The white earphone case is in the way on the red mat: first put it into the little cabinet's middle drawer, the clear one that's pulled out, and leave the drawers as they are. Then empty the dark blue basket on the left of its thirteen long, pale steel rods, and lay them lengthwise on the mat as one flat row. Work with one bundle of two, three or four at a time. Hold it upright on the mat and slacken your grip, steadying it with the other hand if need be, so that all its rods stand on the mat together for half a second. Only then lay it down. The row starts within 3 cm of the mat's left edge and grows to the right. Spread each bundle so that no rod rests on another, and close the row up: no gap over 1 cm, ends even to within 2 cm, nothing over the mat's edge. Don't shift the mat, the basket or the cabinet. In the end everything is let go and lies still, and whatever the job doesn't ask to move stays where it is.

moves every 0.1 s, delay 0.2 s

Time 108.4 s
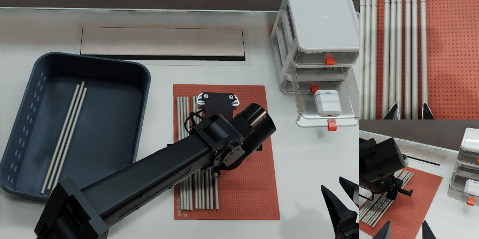C560 R562658317458532585590501544027 L522709357498587550600502502020

hold
L500489496
L500478491
L493467487
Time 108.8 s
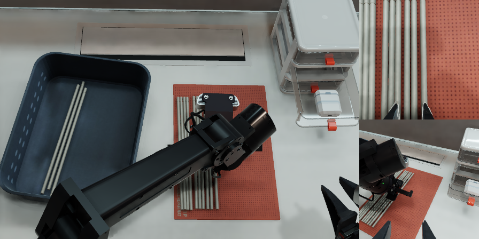C560 R562658317458532585590501544027 L522709357497587549600502502020

L487457485
L473455487
L461460488500500499500
L459471494498501499529
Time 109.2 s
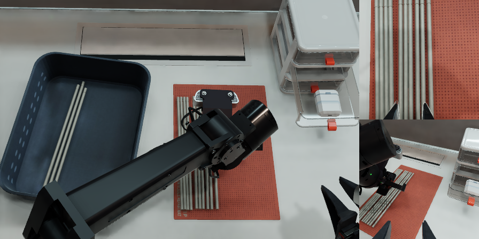C560 R562658317458532585590501544027 L519698352497587548600502502020

L462480501496503499529
L466488501495504500518
L466493502492505501500
L465496504491505501500
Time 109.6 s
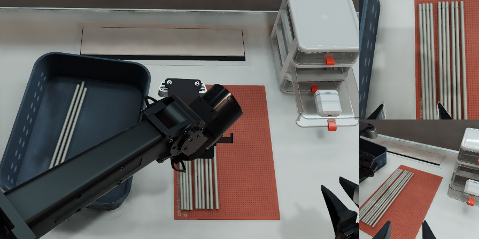C560 R562658317458532585590501544027 L504688350498589545600501502047

L464499503490505501500
L462500503490505501500
L463499502490506501500
L464499503490506501500
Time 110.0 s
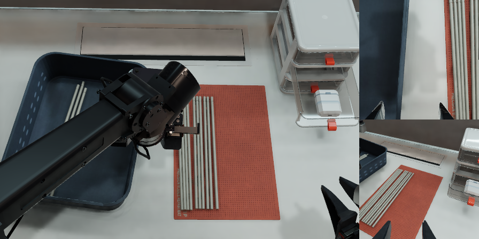C560 R562658317458532585590501544027 L490687351499594534600501498048

L463499502490506501500
L463499502489506501500
L464498503490506501500
L464499503490506501500
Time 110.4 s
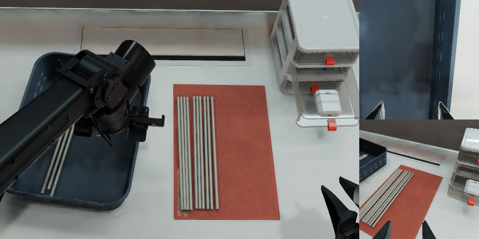C560 R562658317458532585590501544027 L476688353500598521600501493048

L466503502489506501500
L470503501490505501500
L478501500493505501500
L483501499494504500500
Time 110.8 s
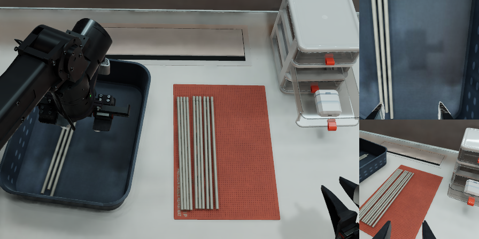C560 R562658317458532585590501544027 L462687355500600510599501489048

L486501500495504500500
L488501499495503500500
L489501499496503500500
L491500499496502500500
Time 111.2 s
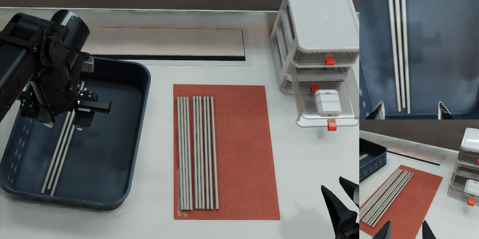C560 R562658317458532585590501544027 L455687356500600503599500486048

L493501499497502500500
L493501499497502500500
L493501499497502500500
L494501499497502500500
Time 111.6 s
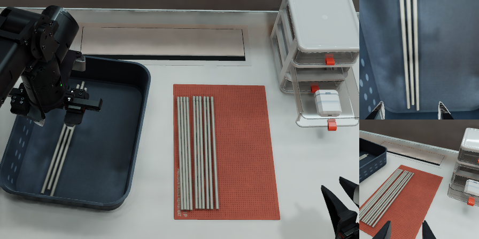C560 R562658317458532585590501544027 L451687356500600500599500485048

L497501498497502500500
hold
L501500498
hold
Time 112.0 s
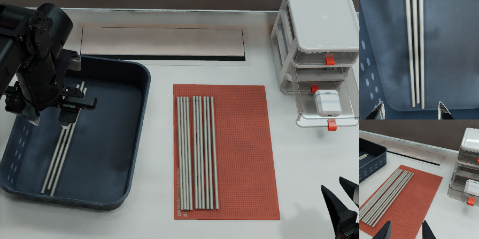C560 R562658317458532585590501544027 L449687356499600497599500484048

hold
hold
hold
hold
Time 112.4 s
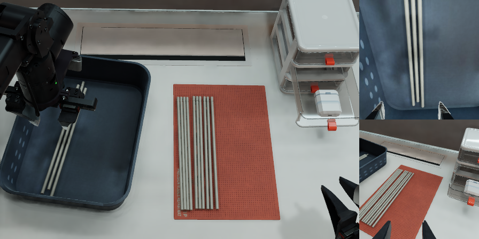C560 R562658317458532585590501544027 L450687356499600497599500483048

hold
L501513507500500500486
L503526513500500500486
L503535516501499500491
L503533513
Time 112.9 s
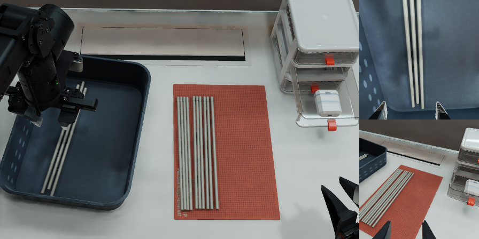C560 R562658317458532585590501544027 L450690357499600496598500483040

L502527511
L501521509
L500517506
L500515503
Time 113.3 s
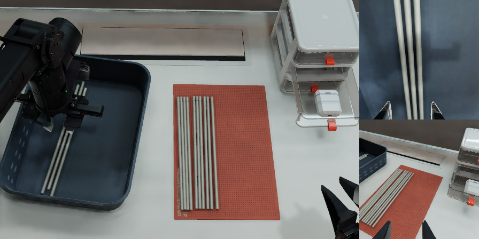C560 R562658317458532585590501544027 L451702361499600496599500483035

L500513502
L500511502
L500509501
L499509501
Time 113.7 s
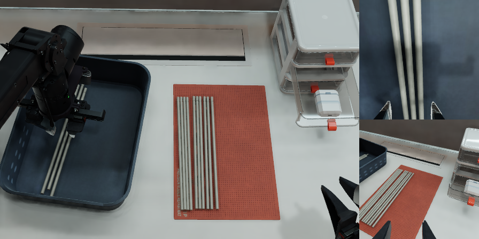C560 R562658317458532585590501544027 L451707361500600496599500483035

L499509501
L499509502
L500506501
L499503501
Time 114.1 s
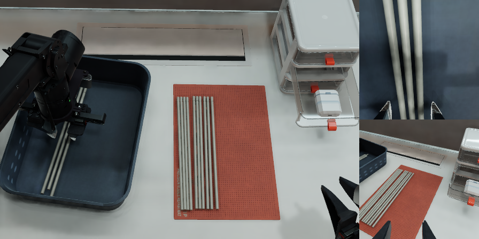C560 R562658317458532585590501544027 L451710361500600496599500483035

hold
hold
hold
L499501501500500500464
L500501500500500500464
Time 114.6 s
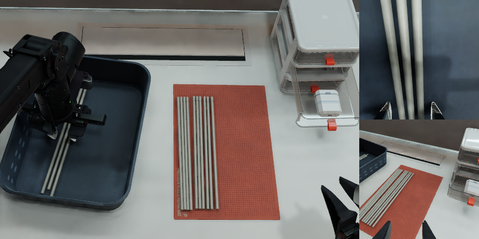C560 R562658317458532585590501544027 L451711362500600497599500483035

L500501500500500500478
L500501500500500500483
L500501500500500500483
L500501500500500500483
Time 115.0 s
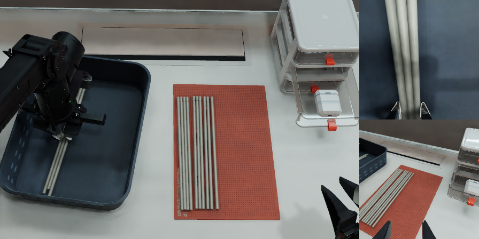C560 R562658317458532585590501544027 L451711362500600497599499483017

hold
hold
L500499500
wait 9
L501487501503501499490
L502474501507502498490
L503461502510503498490
L505453505513503497490
L505453505513503497490
L504470502508502498490
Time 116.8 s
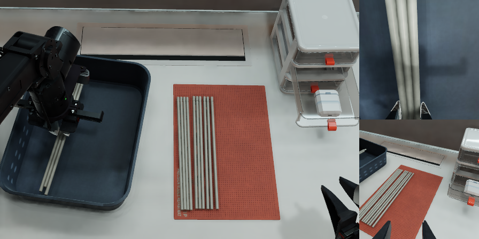C560 R562658317458532585590501544027 L451703361502600503598499482017

L503471502508502498490
L504465501509503498490
L504455502512503497490
L503466503509502498490
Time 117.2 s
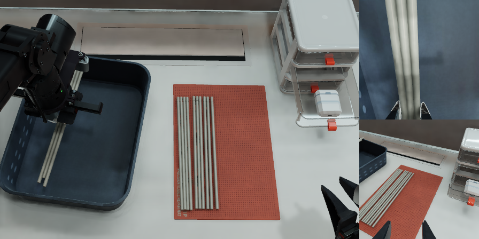C560 R562658317458532585590501544027 L452692362504599513598498479017

L510469502510503497490
L516467500511504496490
L519461500514505494490
L527466500515506492490
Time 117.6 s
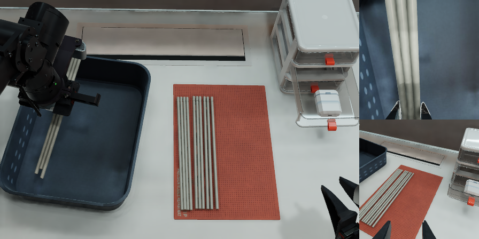C560 R562658317458532585590501544027 L454681361507597522597498476017

L535476499513507491490
L537481499512507492490
L540480499513508490490
L539478499514507489490
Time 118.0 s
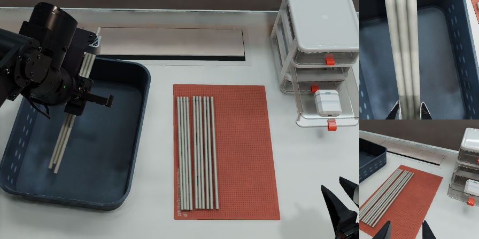C560 R562658317458532585590501544027 L463673360516593534595496468017

L537478500513506490490
L538478499513507489490
L540478497513507489490
L537479498513507489490
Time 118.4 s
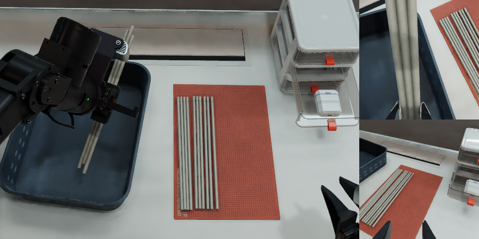C560 R562658317458532585590501544027 L476669357528586543590492458017

L538477498514507488490
L539476497514507488490
L535477498513506489490
L537476496514507488490
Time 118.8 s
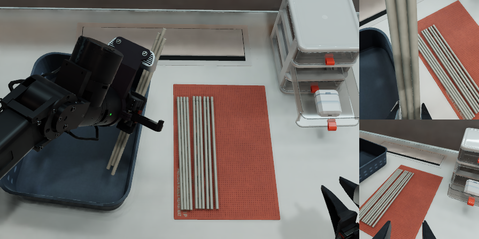C560 R562658317458532585590501544027 L489667354540578549585489449017

L539476494515508487490
L533476497513507488490
L536474495514508487490
L538474493515509486490
